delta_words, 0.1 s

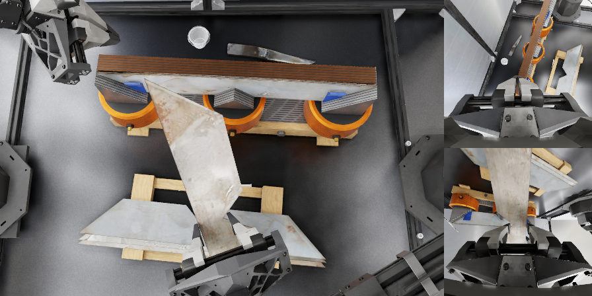R -18 577 39, -24 68 69, -94 0 -33, 43. L -176 541 323, 61 75 24, 28 8 -96, 0. Camera 805, -1 97 26, 100 1 0

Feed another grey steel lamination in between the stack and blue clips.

R right 5 up 26 away 6 tipaway 2 cw 6 tipleft 12 close 13
